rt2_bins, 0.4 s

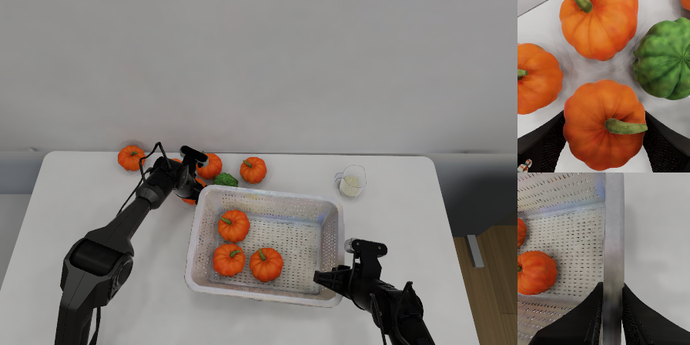R 263 -224 179, 49 23 -84, -6 -95 -29, 14. L 506 136 44, 26 -7 -96, -39 -92 -4, 71. Camera 29 -49 1002, 50 1 -87, 4 -100 2

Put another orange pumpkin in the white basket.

0 128 128 128 128 128 128 255 128 129 130 127 128 128 177
